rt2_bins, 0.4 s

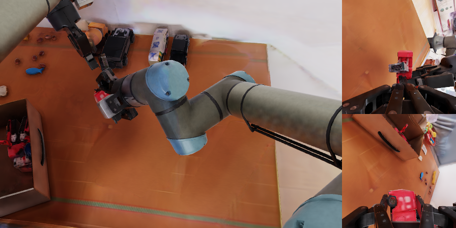R 444 215 205, 35 64 -69, 54 46 70, 55. L 522 250 255, -52 -45 -72, -55 -46 69, 0. Camera -7 -16 856, 52 7 -85, 4 -100 -5

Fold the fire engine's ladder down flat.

0 128 128 128 128 128 128 214 134 118 126 130 132 125 255
